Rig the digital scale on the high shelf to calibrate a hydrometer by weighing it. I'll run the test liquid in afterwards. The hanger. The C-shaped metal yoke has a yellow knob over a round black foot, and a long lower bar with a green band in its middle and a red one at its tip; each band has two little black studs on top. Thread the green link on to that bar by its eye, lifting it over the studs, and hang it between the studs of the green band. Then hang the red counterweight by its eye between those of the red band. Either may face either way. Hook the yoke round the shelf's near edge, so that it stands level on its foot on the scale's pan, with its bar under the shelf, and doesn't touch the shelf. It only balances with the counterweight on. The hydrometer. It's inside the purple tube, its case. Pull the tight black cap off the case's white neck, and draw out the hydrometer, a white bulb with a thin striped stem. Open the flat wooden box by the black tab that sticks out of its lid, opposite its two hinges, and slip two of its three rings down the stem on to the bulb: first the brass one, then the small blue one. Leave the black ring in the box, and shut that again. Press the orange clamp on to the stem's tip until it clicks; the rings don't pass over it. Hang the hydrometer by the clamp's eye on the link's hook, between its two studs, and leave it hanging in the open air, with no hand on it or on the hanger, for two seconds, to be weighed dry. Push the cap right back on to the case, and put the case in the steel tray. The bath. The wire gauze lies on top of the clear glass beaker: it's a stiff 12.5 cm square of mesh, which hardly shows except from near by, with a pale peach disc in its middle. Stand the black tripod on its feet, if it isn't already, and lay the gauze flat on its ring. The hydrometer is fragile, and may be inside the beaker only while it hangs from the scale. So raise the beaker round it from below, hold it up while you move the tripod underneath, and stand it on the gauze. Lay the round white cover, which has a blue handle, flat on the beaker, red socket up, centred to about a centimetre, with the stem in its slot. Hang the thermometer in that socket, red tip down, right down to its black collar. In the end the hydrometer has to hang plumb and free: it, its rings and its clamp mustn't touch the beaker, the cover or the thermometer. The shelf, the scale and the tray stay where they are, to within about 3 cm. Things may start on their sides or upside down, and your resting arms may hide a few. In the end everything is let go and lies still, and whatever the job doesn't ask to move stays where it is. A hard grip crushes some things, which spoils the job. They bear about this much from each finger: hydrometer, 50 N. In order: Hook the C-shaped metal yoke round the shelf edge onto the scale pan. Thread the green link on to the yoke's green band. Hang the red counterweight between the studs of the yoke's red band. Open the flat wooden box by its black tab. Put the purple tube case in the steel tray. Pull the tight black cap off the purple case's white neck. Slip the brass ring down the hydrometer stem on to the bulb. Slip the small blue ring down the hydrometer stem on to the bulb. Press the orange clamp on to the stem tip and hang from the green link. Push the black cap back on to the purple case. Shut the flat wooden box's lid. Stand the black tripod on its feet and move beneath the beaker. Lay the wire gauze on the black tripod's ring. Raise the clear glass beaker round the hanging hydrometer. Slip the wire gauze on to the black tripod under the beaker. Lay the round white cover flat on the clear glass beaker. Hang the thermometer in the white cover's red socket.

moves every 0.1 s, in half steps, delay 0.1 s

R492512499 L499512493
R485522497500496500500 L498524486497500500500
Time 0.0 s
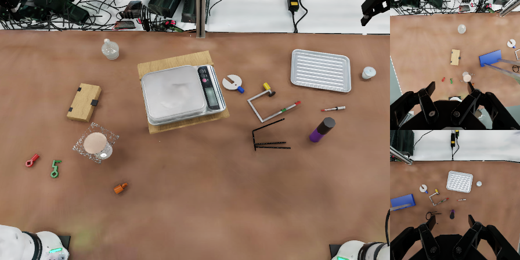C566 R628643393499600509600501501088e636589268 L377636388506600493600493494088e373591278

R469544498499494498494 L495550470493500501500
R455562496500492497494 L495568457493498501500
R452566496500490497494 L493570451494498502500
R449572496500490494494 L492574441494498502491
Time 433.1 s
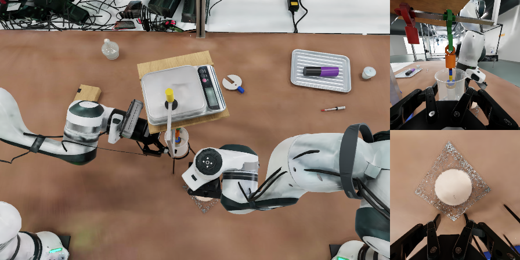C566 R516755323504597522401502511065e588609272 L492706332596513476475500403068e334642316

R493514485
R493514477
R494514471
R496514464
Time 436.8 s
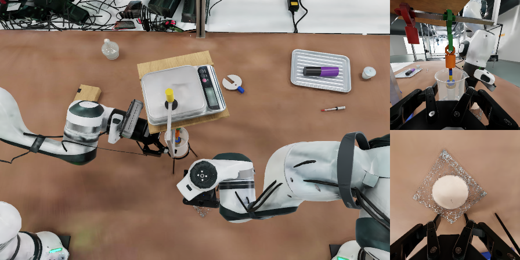C566 R511755317503597525400501510066e587609270 L492706332596513476475500403068e334642316

R505504420493502501500
R509504421493502501500
R512504422493502501500
R513504420493502501500
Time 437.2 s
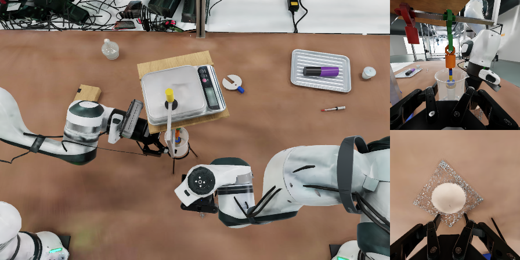C566 R510755313503597525400501509066e587609268 L492706332596513476475500403068e334642316

R515504422493502501500
R516504423493504501500
R517504428493504501500
R518504429494504500500
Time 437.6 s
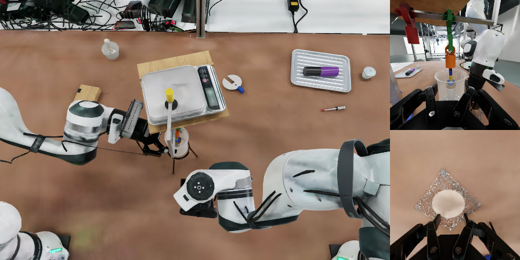C566 R509755309503597524400500509066e586609267 L492706332596513476475500403068e334642316

R518504429494504500500
R518504432494504500500
R519504436494502500500
R519504439494502500500
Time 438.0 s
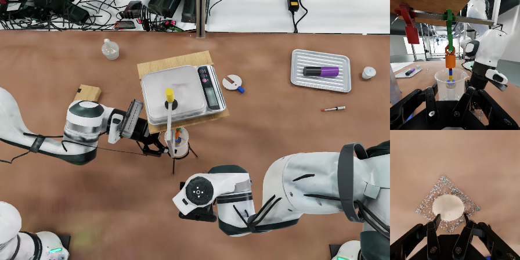C566 R509755306503597524400500509066e586608266 L492706332596513476475500403068e334642316

R520504443494502500500
R521504445494504500500
R521504448494504500500
R521504448494504500500
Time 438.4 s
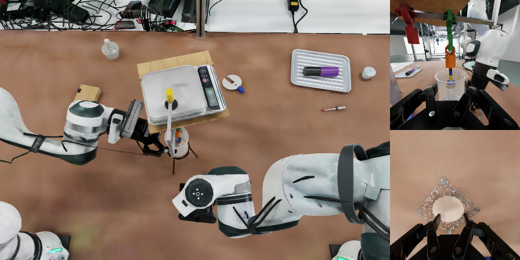C566 R508755306503597524400500509066e586608266 L492706332596513476475500403068e334642316

R522504449494502500500
R522504449494502500500
R522504449494502500500
R522504449494502500500
R522504449494502500500
R522504449494502500500
R522504452
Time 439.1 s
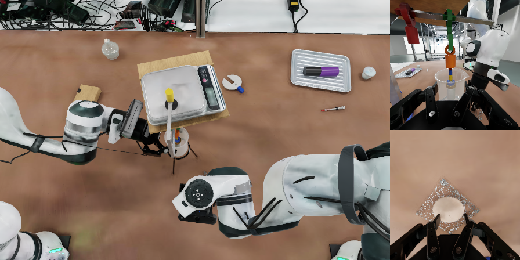C566 R508755305503597524400500510066e586608266 L492706332596513476475500403068e334642316

R520504465
R516504479
R514504486
R512504490
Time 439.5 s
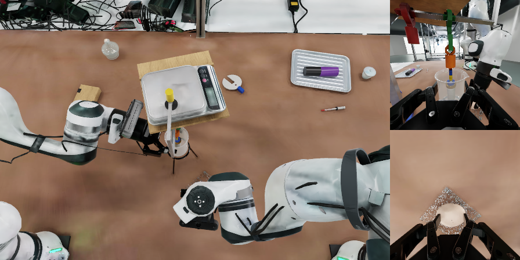C566 R510755300503597524400501510066e587607264 L492706332596513476475500403068e334642316

R512504490
R512504490
R512504490
R512504490
R512504490
R512504492
R512504492
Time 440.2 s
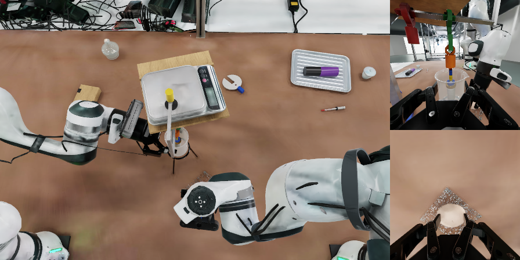C566 R510755300503597523400500510066e587607264 L492706332596513476475500403068e334642316

R510504494
R509504495
R507504496
R507504496
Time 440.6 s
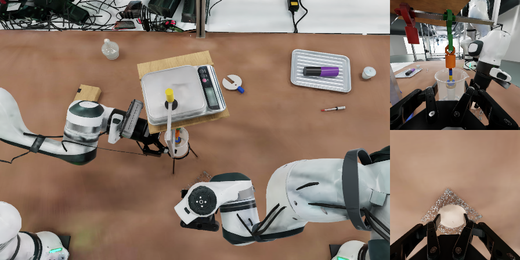C566 R510755299502597523401500510066e587607264 L492706332596513476475500403068e334642316

R507504496
R509504498
R509504498
R507504496
R507504499
R507504499
R507504499
R507504499
R507504499
R507506499
R507506499
R507508499
R507508499
R507510499
R507510496
R506510495
R506510492
R505510488
R506510482
R505510478
R504510473
R504510471
R502510469
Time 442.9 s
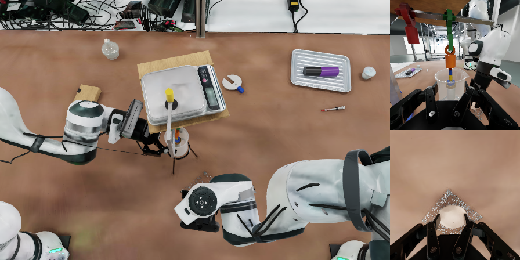C566 R510755299502597523401500510066e587606264 L492705332596513476475500403068e334642316

R501510467
R501510467
R500510466
R498510467
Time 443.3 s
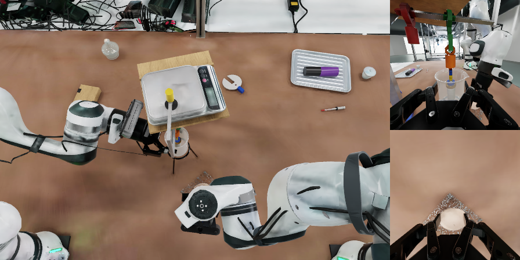C566 R511755296503597522400500510066e588606263 L492705332596513476475500403068e334642316

R498510467
R497510471
R496510474
R497510479
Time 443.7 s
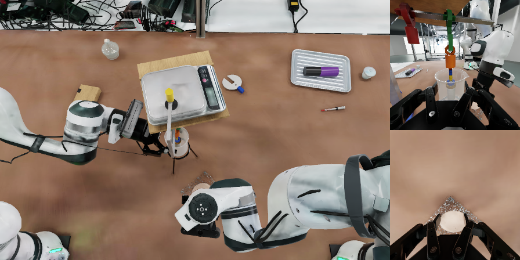C566 R511755294503597522400500510066e588606262 L492705332596513476475500403068e334642316

R497510479
R497510481
R497510481
R497510481
R497510481
R497510481
R497510481
R497508481
R497508481
R497508481
R497508481
R497508481
R497506484
R498504486
R499498490
R500492494
R501486504
R502482514
R501480536
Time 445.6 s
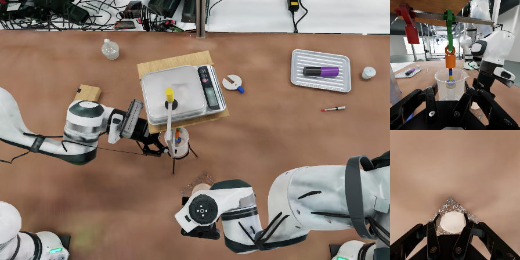C566 R511755293503598522400500510066e588606262 L492705332596513476475500403068e334642316

R503476556
R504476578
R502476595
R499476606
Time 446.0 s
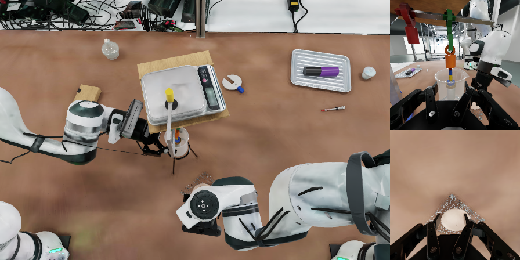C566 R513755297503598521401501512066e588605263 L492705332596513476475500403068e334642316

R493476609
R484476608
R479478605
R475486595
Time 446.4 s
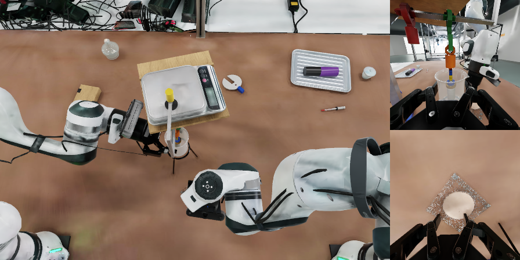C566 R516754308504598521401502513066e590605267 L492705332596513476475500403068e334642316

R475494585
R475504569
R473512557
R472514547
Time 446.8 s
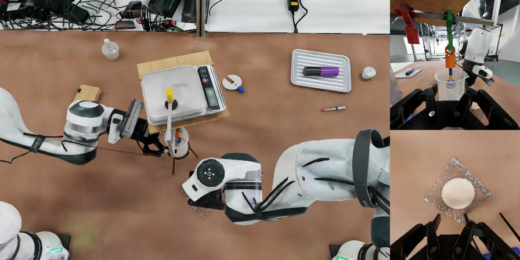C566 R517753314504598521401501513066e591606270 L492705332596513476475500403068e334642316

R470514544
R468510543
R468506543503496503500
R468508543503496503500
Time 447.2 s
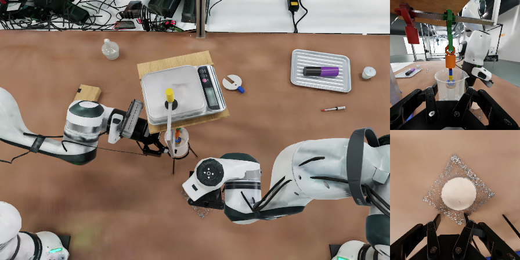C566 R517755314505598520401502513066e590607270 L492705332596513476475500403068e334642316

R468508543503496503500
R467508541503496503500
R467508539503496503500
R468508533503496503500
R467508526503496503500
R466508519503496503500
R465508511503496503500
R464508504503496503500
R463508497503496503500
R462508490503496503500
R462508483503496503500
R462508477503496503500
R465508475503496503500
R469508476
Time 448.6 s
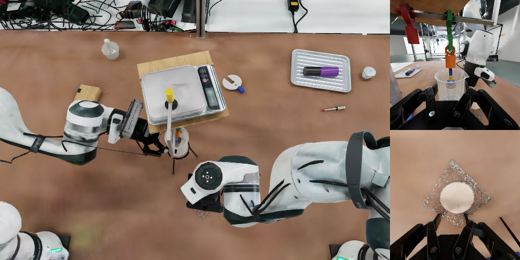C566 R515755312504598520401501513066e589607269 L492705332596513476475500403068e334642316

R475508480
R477508483
R479508481
R480508483503494500500
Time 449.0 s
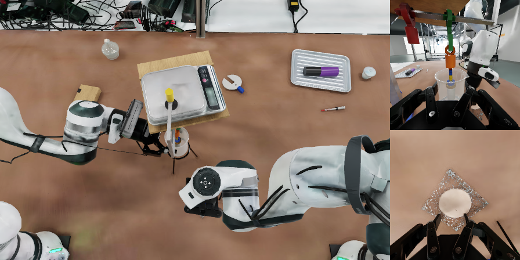C566 R514755309503598520401501513066e589607268 L492705332596513476475500403068e334642316

R480508480503494500500
R482508476
R483508480
R484508482
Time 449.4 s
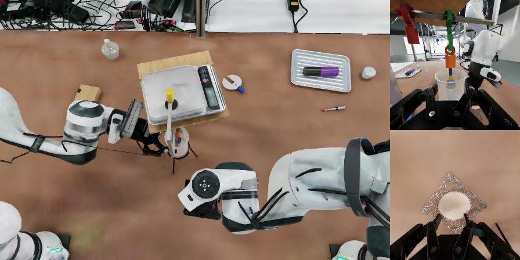C566 R513755307503598520401501513066e589607267 L492705332596513476475500403068e334642316

R486508483
R487508485
R487508488
R487508488
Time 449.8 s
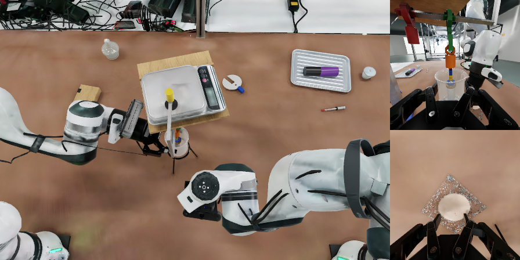C566 R513755306503598521401501512066e588607267 L492705332596513476475500403068e334642316

R488508489
R488508489
R488508489
R488508489
R489508491
R489506491
R489506491
R488506492
R488506492
R488506492
R488506492
R488506492
R489504493
R490502495
R494496500
R497490503
R500486513500498500500
R501482523498498501500
R501482541493498501500
R501482560488498502500
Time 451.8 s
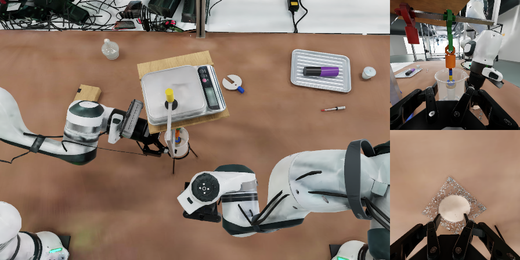C566 R513755305503598520401501512066e589607267 L492705332596513476475500403068e334642316

R500482574486496502500
R496484582487496503500
R490484574491496502500
R481486567491496502500
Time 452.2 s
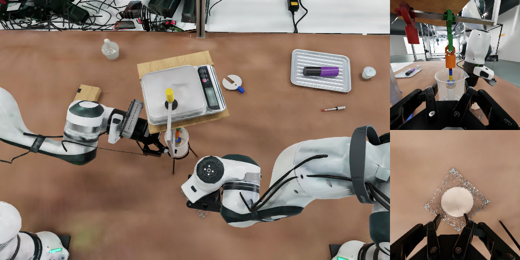C566 R516755310502599512401501513066e591607272 L492705332596513476475500403068e334642316

R474490556494494502500
R472494547496494501500
R472502545497494500500
R473508542
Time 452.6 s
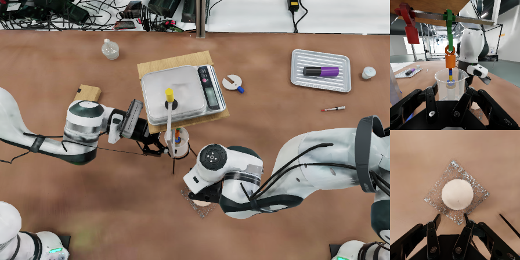C566 R516754314501600509401500513066e593607274 L492705332596513476475500403068e334642316

R473510539
R473508539
R473506539
R473508539
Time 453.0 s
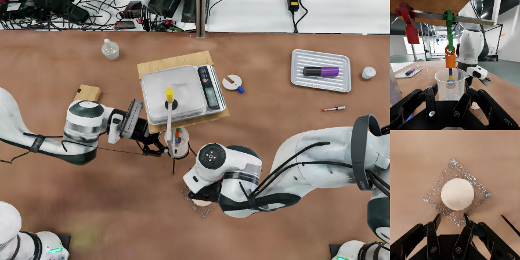C566 R516755314502600508401501513066e592608275 L492705332596513476475500403068e334642316

R473510539
R473510539
R473512539
R473512539
R473512539
R473512539
R473512539
R474512538
R474512538
R473512536
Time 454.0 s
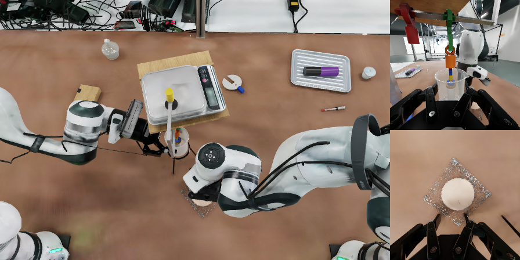C566 R516755314503600508401502511066e592608275 L492705332596513476475500403068e334642316

R473512536
R473512536
R473512536
R473512536
R473512536
R473512536
R473512536
R500500500500500500500
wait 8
R500498500
R500496500
R500490500
R500484500
R498478501
R497474503
R495472507
R493472511
R489474518
R485474523
R482474528
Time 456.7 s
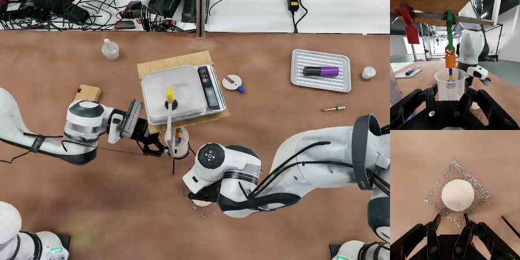C566 R516755314503600508401502512066e592608275 L492705332596513476475500403068e334642316

R479476534503498503500
R476476536
R473478539
R473478539
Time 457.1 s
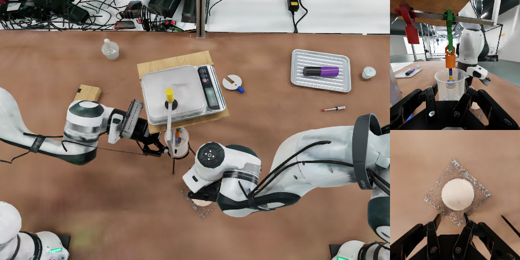C566 R516755314503600508401502512066e592608276 L492705332596513476475500403068e334642316

R473480536
R475482535
R476482531
R478484529
